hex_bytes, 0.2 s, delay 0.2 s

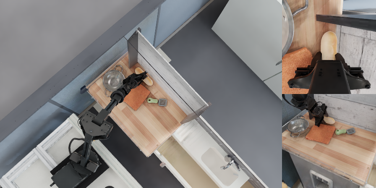R 19 1388 290, 44 79 42, 57 -61 55, 27. Camera 1411, 1 99 16, 100 -1 0

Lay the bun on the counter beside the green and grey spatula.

8217F67E98078167FDA2A
